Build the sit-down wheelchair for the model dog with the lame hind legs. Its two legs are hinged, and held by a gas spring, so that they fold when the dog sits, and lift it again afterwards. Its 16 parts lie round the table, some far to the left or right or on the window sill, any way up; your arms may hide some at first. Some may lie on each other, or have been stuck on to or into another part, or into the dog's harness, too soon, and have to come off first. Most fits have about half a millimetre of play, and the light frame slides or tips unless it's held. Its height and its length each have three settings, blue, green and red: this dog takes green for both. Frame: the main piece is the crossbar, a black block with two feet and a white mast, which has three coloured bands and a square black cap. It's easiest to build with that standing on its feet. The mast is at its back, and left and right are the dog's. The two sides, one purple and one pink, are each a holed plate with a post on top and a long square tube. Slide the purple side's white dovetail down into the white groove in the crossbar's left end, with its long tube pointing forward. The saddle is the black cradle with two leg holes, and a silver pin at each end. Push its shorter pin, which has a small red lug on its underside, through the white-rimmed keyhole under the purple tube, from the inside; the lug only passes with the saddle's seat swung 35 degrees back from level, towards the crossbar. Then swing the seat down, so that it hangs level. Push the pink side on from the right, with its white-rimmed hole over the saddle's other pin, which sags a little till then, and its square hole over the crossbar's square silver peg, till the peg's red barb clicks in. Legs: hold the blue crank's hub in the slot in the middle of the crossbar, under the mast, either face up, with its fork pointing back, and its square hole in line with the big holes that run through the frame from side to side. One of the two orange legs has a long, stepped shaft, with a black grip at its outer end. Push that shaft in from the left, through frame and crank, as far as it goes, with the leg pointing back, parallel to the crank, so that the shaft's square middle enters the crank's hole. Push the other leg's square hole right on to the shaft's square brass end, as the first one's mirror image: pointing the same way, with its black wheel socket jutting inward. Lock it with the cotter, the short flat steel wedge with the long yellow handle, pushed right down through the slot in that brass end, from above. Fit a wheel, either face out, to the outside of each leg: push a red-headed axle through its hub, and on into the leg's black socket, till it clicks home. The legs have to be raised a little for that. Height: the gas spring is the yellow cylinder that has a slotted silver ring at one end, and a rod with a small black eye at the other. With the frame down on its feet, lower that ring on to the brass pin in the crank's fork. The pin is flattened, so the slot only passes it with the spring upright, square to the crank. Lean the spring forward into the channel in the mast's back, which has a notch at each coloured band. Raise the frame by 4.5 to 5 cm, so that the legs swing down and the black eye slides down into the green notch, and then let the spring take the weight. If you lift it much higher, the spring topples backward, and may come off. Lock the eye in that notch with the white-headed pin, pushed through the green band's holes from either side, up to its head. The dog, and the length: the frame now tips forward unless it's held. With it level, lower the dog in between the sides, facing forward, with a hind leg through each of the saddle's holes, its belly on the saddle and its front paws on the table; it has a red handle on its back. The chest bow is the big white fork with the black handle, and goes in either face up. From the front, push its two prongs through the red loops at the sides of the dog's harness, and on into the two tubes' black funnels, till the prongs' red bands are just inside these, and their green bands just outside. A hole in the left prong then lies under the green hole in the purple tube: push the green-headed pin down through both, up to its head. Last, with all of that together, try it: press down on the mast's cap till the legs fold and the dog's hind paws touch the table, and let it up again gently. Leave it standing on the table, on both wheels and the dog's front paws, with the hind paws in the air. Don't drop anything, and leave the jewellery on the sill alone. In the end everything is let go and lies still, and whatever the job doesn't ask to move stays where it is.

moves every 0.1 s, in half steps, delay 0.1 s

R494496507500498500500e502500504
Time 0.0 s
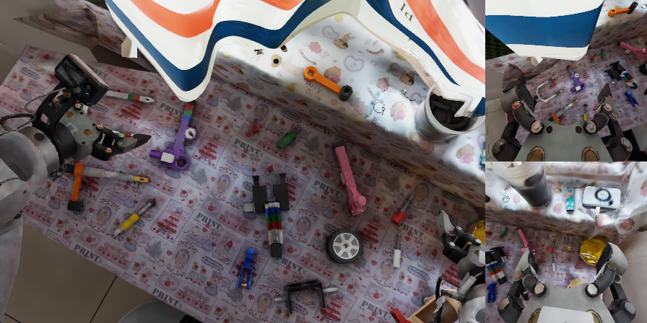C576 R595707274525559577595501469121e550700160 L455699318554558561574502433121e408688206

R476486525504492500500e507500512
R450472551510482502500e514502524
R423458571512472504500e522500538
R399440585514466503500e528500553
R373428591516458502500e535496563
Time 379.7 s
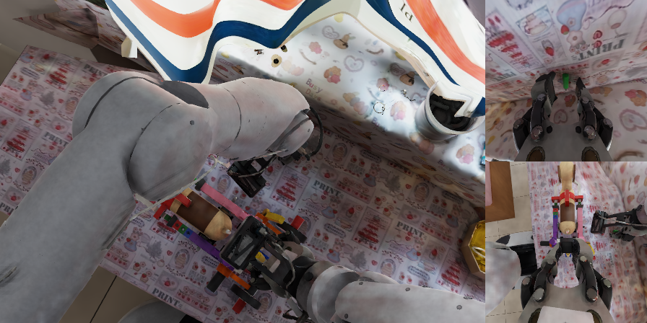C576 R502710265440568543559501581021e587605221 L523754318514598512432500573036e477626284

L502512499
L502508499498502501464
L501504497498502501464
L501500502500500500478
L500500500500500500490
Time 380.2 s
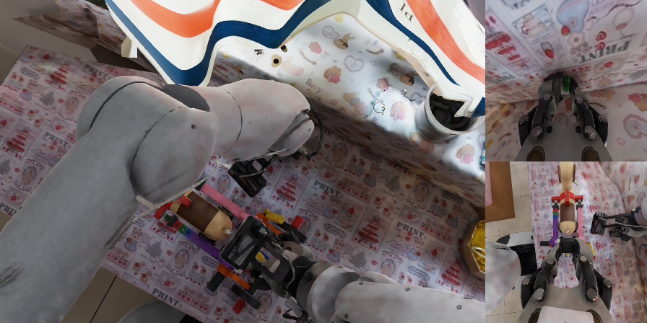C576 R502710265440568543559501581021e587605221 L523755317513598511432501574011e477626284

L500500500500500500490
L500500500500500500490
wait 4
L499470498
L497440497
L480418489
L463412479
L452410468499500503490
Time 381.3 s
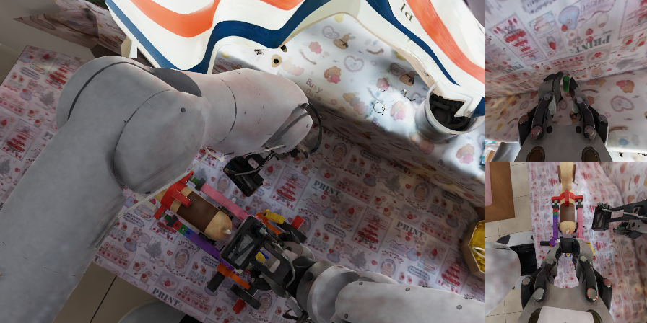C576 R502710265440568543559501581021e587605221 L520743316513598511432501574011e474615284

L452406468
L451408466497498499490
L449414465
L448426459493492494490
L446436453489484489490
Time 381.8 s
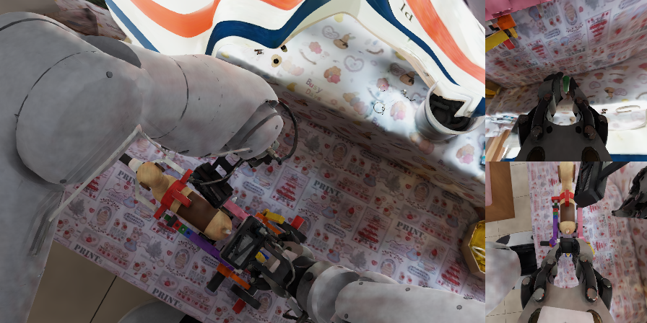C576 R502710265440568543559501581021e587605221 L505720305513599508430504571011e462590282

L448450452486480488490
L452462453486480486490e436456487
L463474463489484489490e452470489
L459476465487482490490
L456472457483476485490
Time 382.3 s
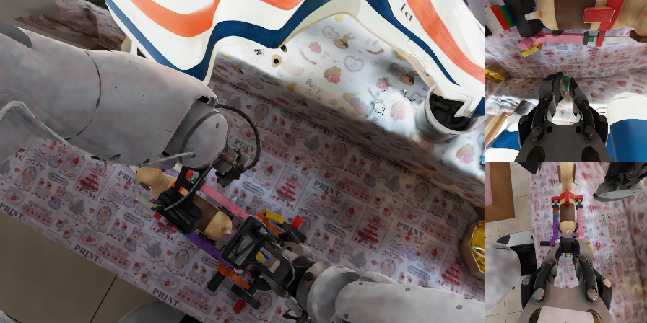C576 R502710265440568543559501581021e587605221 L494711294523597499420519557011e446579279

L468480470489482489490
L474484474488484488490
L471480471482478483490
L467484473478472483490
L476488478480472482490
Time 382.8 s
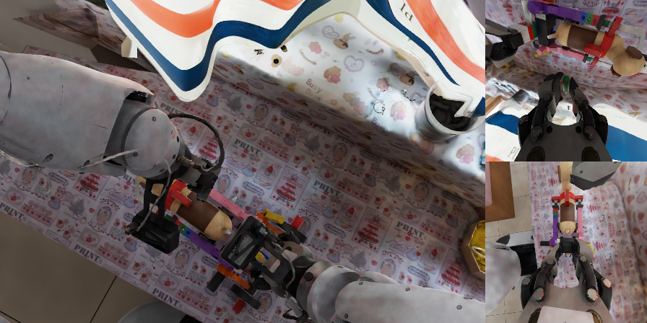C576 R502710265440568543559501581021e587605221 L487706288535593492415535539011e431577278

L478492483480474482490
L481492484478474483490
L482492488478472483490
L481492486478474483490
L481494486478474483490
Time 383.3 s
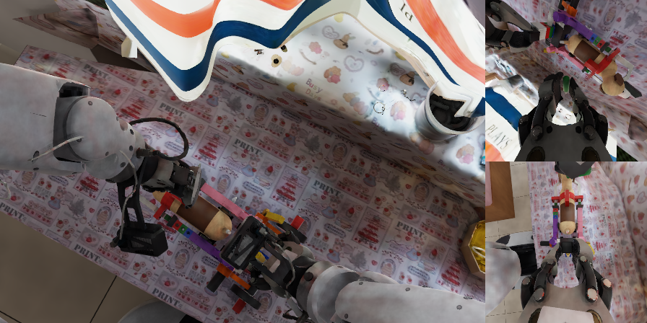C576 R502710265440568543559501581021e587605221 L481704283554583485417555507011e413581277

L481494486480474482490
L481494486480474482490
L481492486478474483490
L481492486478472483490
L483492485478472483490
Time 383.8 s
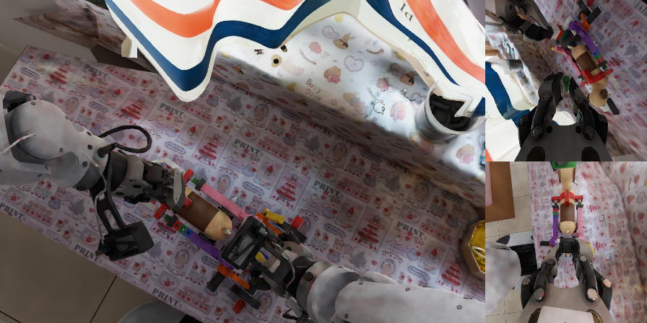C576 R502710265440568543559501581021e587605221 L477702281568572485427565480011e401586275

L483494485477474481490
L482494488479474481490
L480494489480474482490e476516490
L480494489479474485490e479514491
L480496489479474485490
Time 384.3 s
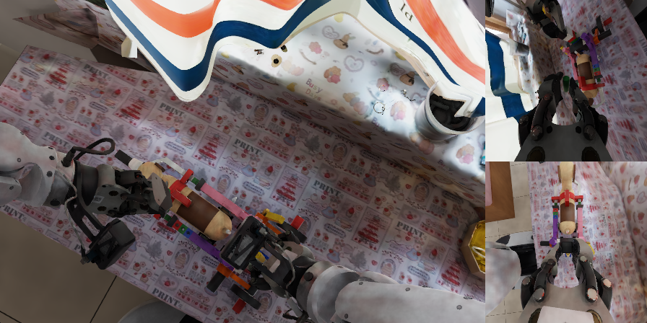C576 R502710265440568543559501581021e587605221 L473700278582556490447569451011e393591271

L482494488478474483490
L481494486478474483490
L482494488478474483490
L484496487478474483490
L485498491480474482490
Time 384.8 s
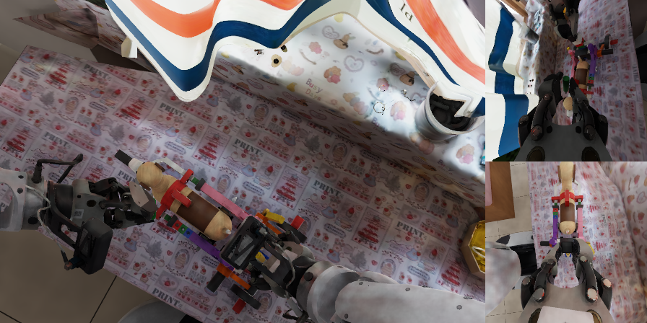C576 R502710265440568543559501581021e587605221 L468698275591540503475562426011e386597269

L488502492480474482490
L492504492479472485490
L496508491479472485490
L502508488478474483490
L505512491478474483490
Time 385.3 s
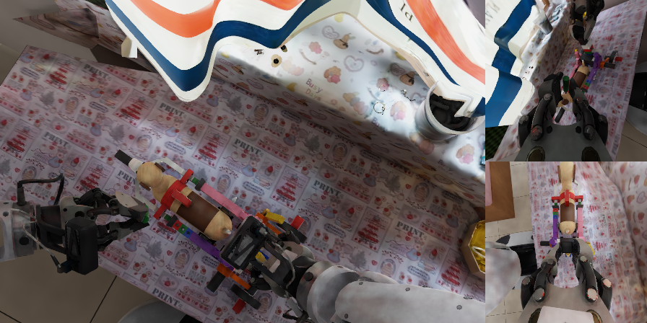C576 R502710265440568543559501581021e587605221 L466699273594528519503549413011e380606266

L507514495479472485490
L509518496479472485490
L515518494478472483490
L518520497480472482490
L521524498481472484490
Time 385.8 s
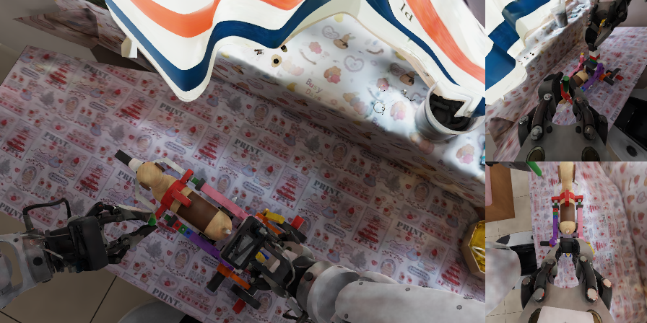C576 R502710265440568543559501581021e587605221 L469703273590521538532529410011e374622261

L522528500479472485490
L522528500479472485490
L522528502479472485490
L524526501479472485490
L519526499484476487490
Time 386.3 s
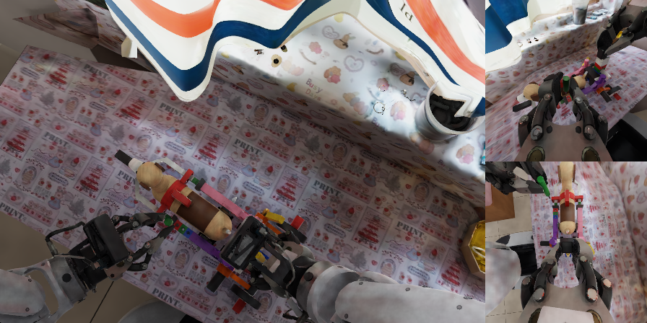C576 R502710265440568543559501581021e587605221 L474710273580518557556507418011e371639252

L514524498488482492490
L508520499491488495490
L506516500495494498490
L503514501
L501512502e499512483
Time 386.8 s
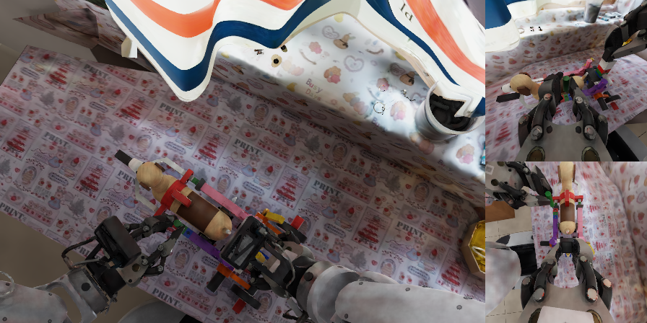C576 R502710265440568543559501581021e587605221 L476715273575519563564499423011e371649245

L502512499e499512483
L500512500
L500512500
L501508502
hold
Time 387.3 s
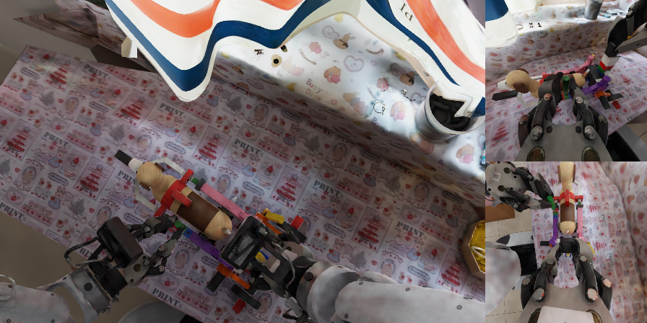C576 R502710265440568543559501581021e587605221 L476718273575519563564499423011e371651243

hold
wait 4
L500504500
L499508498
L499508498
L500508500
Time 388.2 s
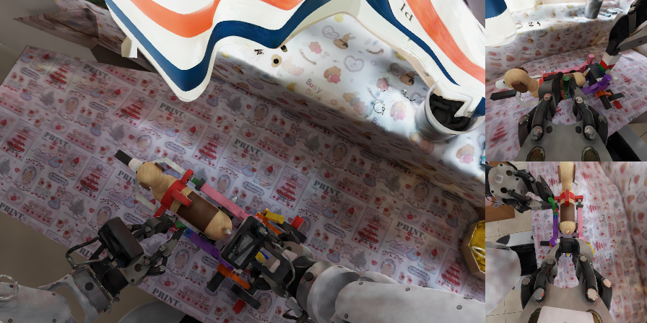C576 R502710265440568543559501581021e587605221 L476719273575519563564499423011e372652242

L500508500
L500508500
L500506500
L500506500
L500506500
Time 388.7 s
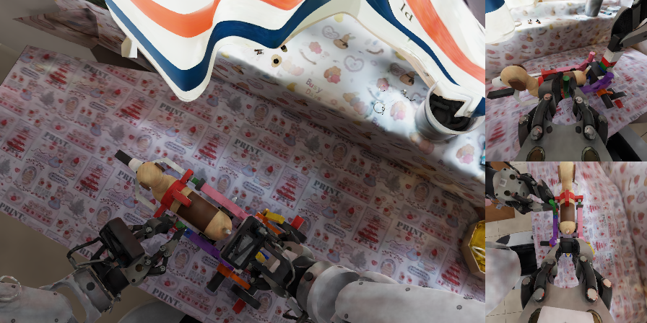C576 R502710265440568543559501581021e587605221 L476721273575519563564499423011e372654242

L500508500
L500510500
L498512501
L498508501
L498508501
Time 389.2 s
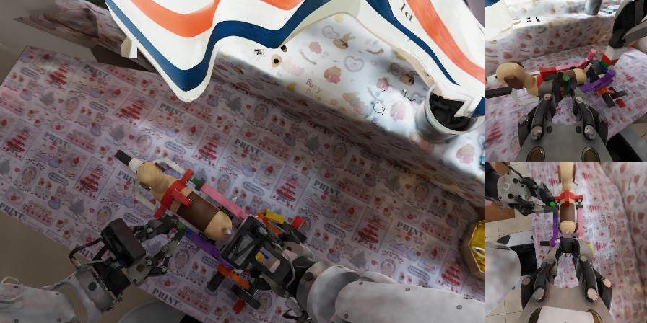C576 R502710265440568543559501581021e587605221 L477723273576519563564499423011e373655241

L498512501
L498512501
L498510501
L498508501
L498508501
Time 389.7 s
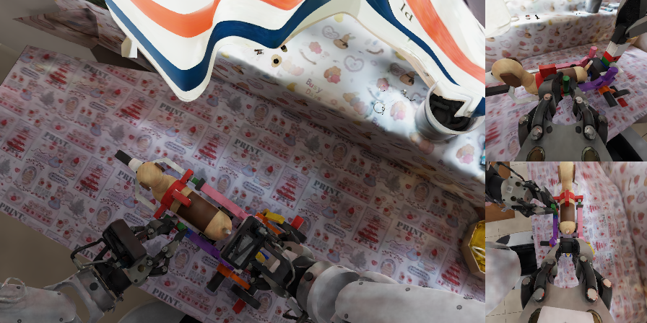C576 R502710265440568543559501581021e587605221 L477725273576519563564499423011e373657240

L500506500
L498504501
L500500500
hold
hold
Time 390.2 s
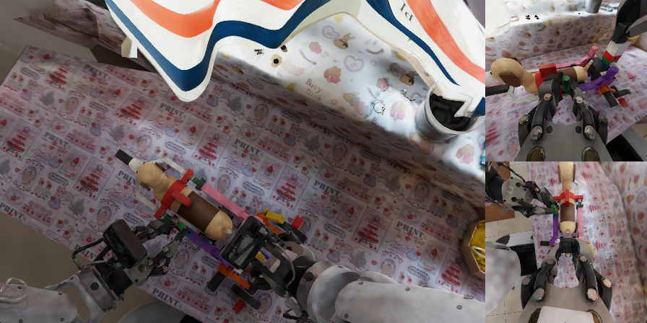C576 R502711265441568543559501581021e587605221 L477725273576519563564499423011e373657240

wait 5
L497502499
L497502499
L497504499
L497506499
L497506499
L497506499
L497506499
L497506499
L500500500
hold
hold
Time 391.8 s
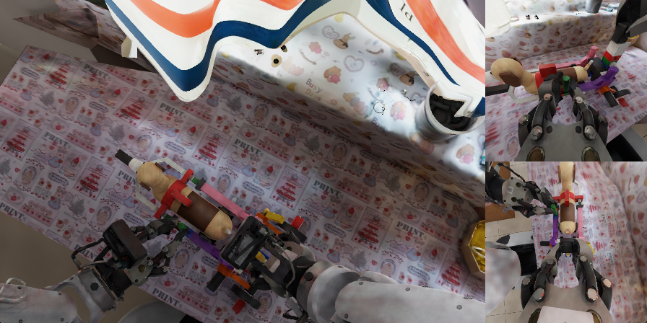C576 R502711265440568543559501581021e587605221 L477725273576519563564499423011e373657240

hold
hold
L500500500500500500514
L500500500500500500510
L500500500502500499507
hold
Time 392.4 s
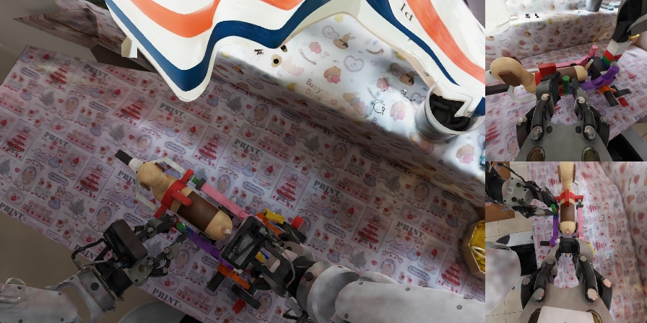C576 R502711265440568543559501581021e587605221 L477726273575519563564499423020e373657240

hold
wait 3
L486496488
L474492478
L468502474498504501515
L473506477497508499515
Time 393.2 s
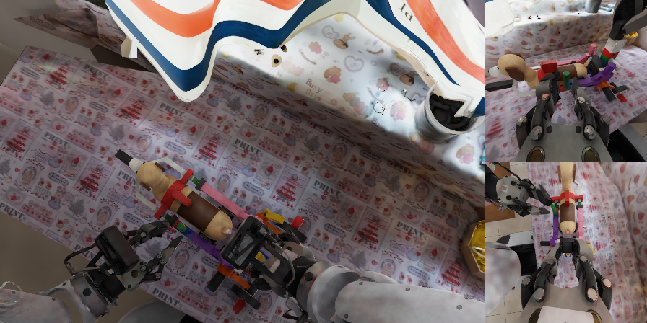C576 R502711265440568543559501581021e587605221 L473725270576518562563499423025e372655240

L478510483498506501509
L482512488501506502527
L487512490500506500526
L488510492500506500515
L491508493500506500500
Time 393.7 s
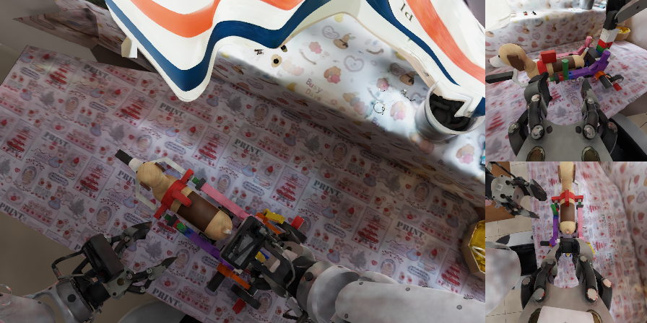C576 R502711265440568543559501581021e587605221 L469727267579518558559499420059e371653240

L491508495
L491506495500504500500
L491506493500506500500
L491506495
L497502499
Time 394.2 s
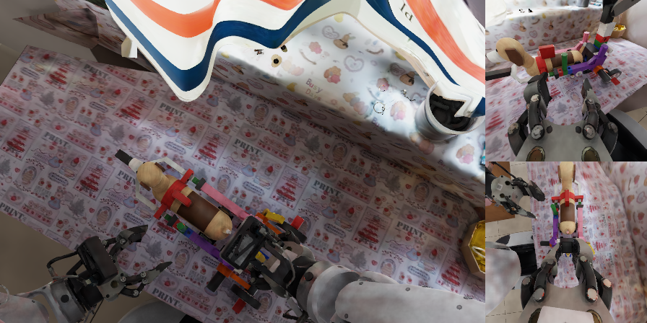C576 R502711265440568543559501581021e587605221 L467729265581518555556499417060e371652241

hold
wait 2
R506504498
R508510494502500504490
R512516493
R515518489502500504490
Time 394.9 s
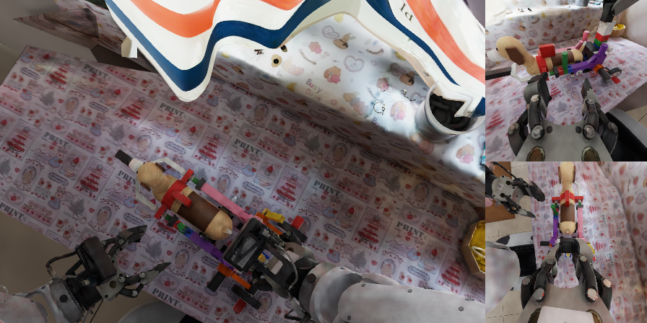C576 R503711265439566544559501581021e587606221 L466729265582518555556499417060e371652241

R517522489
R517524489500502500490
R514524488501502502490
R516524487
R513520490
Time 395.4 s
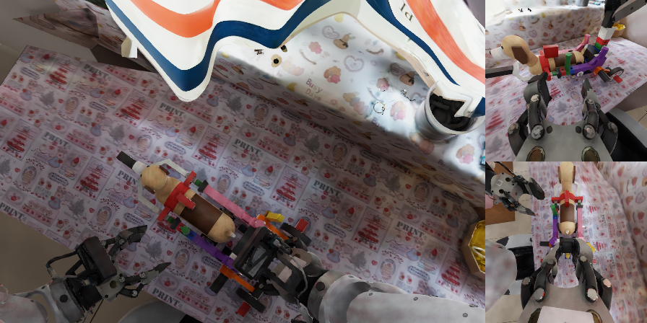C576 R505714263436562546559500581021e590610220 L466729265582518555556499417060e371652241

R513520490497500499490
R514522488
R514522488497502499490
R514522488498502501490
R514524488
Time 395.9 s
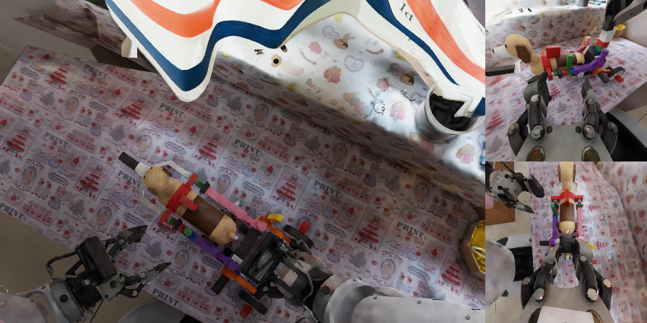C576 R506715263435560547559500581021e591612220 L466729265582518555556499417060e371652241

R514524488
R511520489
R510518492
R508516492
R507514491
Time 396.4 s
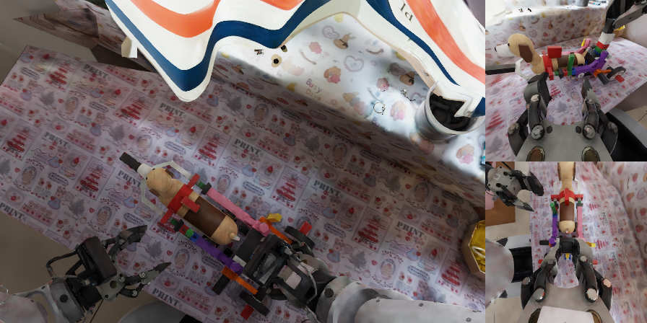C576 R507717262435560547559500581021e591613220 L467729265582518555556499417060e371652241

R507514491
R508514492
R508514492
R507514491
R509518490
R512520488
R514524488
R514526488
R512522488
R511518489
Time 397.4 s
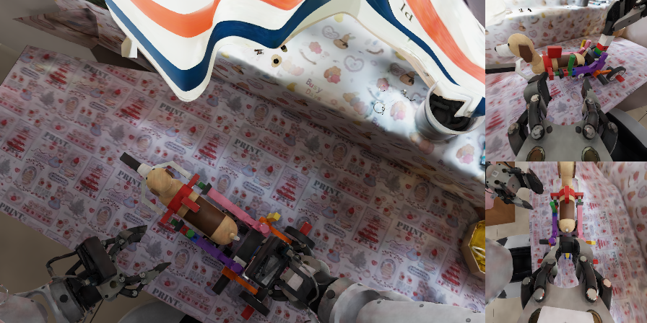C576 R508718262435560547559500581021e591614220 L467729265582518555556499417060e371652241

R509516490
R509516490
R509516490
R509516490
R509516490
R509516490
R506510493
R504506494496500495490
R500502496495500493490
R499500498495500493490
R497498499495500493490
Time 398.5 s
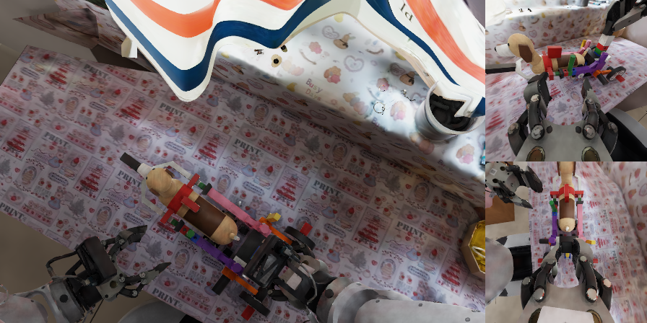C576 R508718262436562546559500581021e591613220 L467729265582518555556499417060e371652241

R497496499495500493490
R496496500495500493490
R496496500495500493490
R496494500496500495490
R496494502496500495490
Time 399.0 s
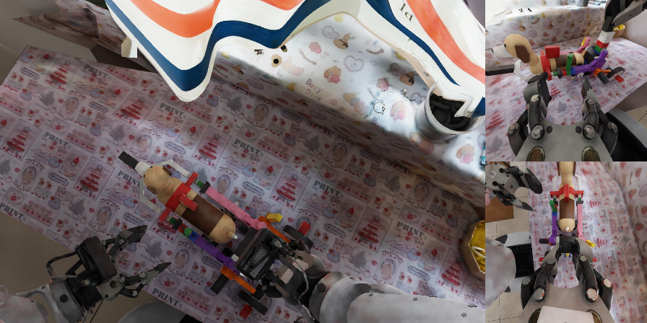C576 R506715263439566545559500581021e589609221 L467729265582518555556499417060e371652241

R496496502496500495490
R496494502498500494490
R494494502498500494490
R494494502498500494490
R494494502496500495490
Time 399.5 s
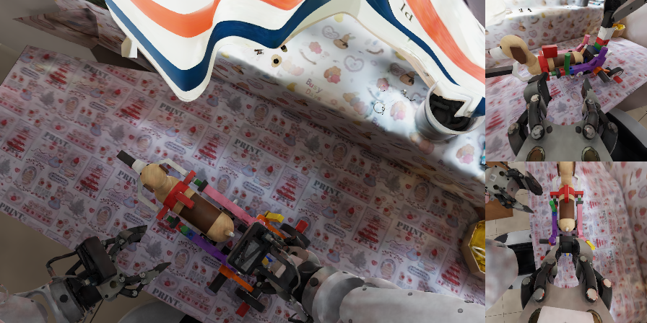C576 R504713264441568543560500580021e587607221 L467729265582518555556499417060e371652241

R494492502496500495490
R494492502498498494490
R494494502498498494490
R499498503
R500500500
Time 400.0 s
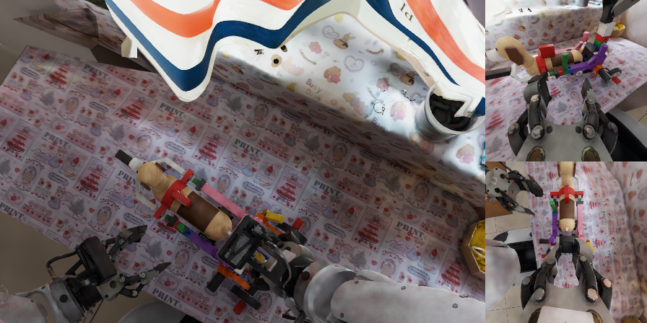C576 R503711265444572541559500581021e585604222 L467729265582518555556499417060e371652241

hold
hold
R502502499499500498524
R502502499499500498524
R502502499500500500519
R504502498
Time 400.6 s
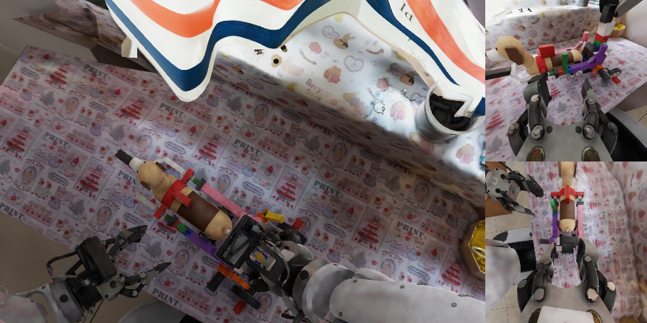C576 R502711265444572541559500581043e585603221 L467729265582518555556499417060e371652241

R504504498
R504504498
R504504498
R504504498
R504504498
R507486497
R509466496
R512450502497502493500
R515444505493502488500
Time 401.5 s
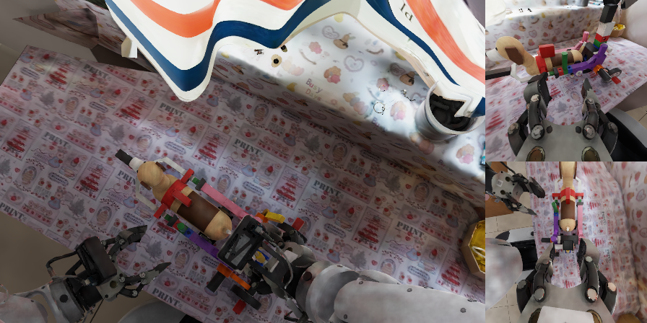C576 R504706264446574540559500580044e585598218 L467729265582518555556499417060e371652241

R516436513488500481500
R520432518485500474500
R512452519493498483500
R501478513
hold
